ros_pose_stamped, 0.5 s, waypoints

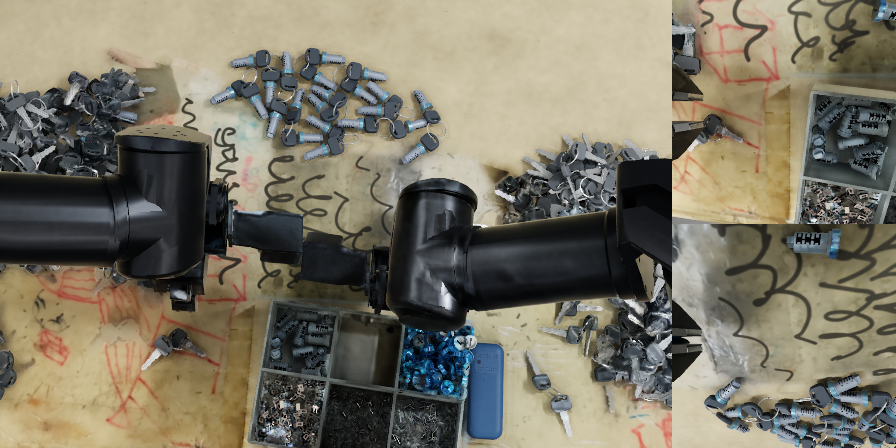R 447 -69 41, 61 -4 -79, 79 -6 61, 6. L 328 200 86, -28 9 -96, -96 -4 28, 16. Camera 154 14 1073, 26 1 -96, 5 -100 0
right_pose: {position: {x: 0.4469, y: -0.0689, z: 0.0413}, orientation: {x: 0.692, y: 0.645, z: 0.221, w: 0.236}}
right_gripper: {position: 0.0060}
left_pose: {position: {x: 0.3283, y: 0.1995, z: 0.0861}, orientation: {x: 0.708, y: -0.691, z: -0.133, w: 0.069}}
left_gripper: {position: 0.0161}

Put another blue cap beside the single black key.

right_pose: {position: {x: 0.4453, y: -0.0694, z: 0.0210}, orientation: {x: 0.693, y: 0.646, z: 0.219, w: 0.236}}
right_gripper: {position: 0.0210}
left_pose: {position: {x: 0.3284, y: 0.1996, z: 0.0861}, orientation: {x: 0.707, y: -0.691, z: -0.132, w: 0.068}}
left_gripper: {position: 0.0156}
